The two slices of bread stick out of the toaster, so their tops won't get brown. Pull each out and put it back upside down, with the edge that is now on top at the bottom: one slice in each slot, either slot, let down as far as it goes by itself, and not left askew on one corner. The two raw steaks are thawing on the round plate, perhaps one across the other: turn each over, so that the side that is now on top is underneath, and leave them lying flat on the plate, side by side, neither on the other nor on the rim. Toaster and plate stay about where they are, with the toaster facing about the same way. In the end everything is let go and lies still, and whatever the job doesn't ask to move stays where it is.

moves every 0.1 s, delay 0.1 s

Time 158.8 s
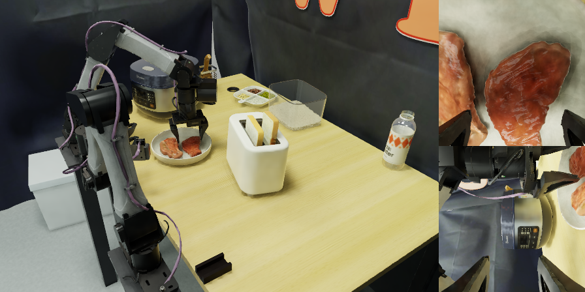C532 R439635485543499590500600501039 L475664519503600500598497521073

L504512494
L504512494
L505512494
L505512494
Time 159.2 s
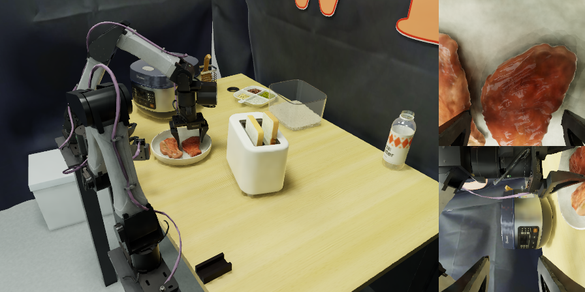C532 R439635485543499590500600501039 L475667519503600500598497521073

L504509494
L504507494
L504506494
L503506494
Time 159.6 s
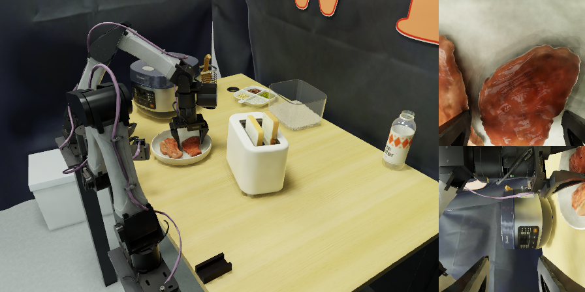C532 R439635485543499590500600501039 L475668519503600500598497521073

L503506494
L503506494
L503506494
L503506494
L502506494
L502505494
L502505494
L502505494
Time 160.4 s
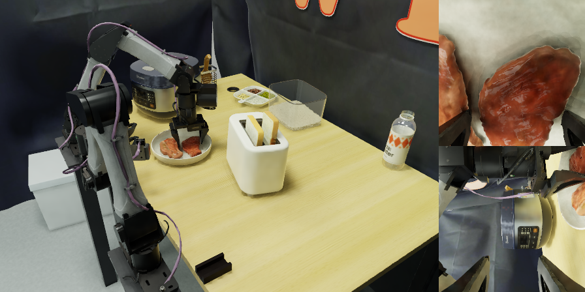C532 R439635485543499590500600501039 L475668519503600501597497522073

L502505494
L502505494
L502505495
L502505495
L502504495
L502504496
L502504496
L502504496
L502504496
L502505496
L502504496
L502504496
R499500500500500500535 L502504496498500500495
R499500500500500500535 L502504496498500500495
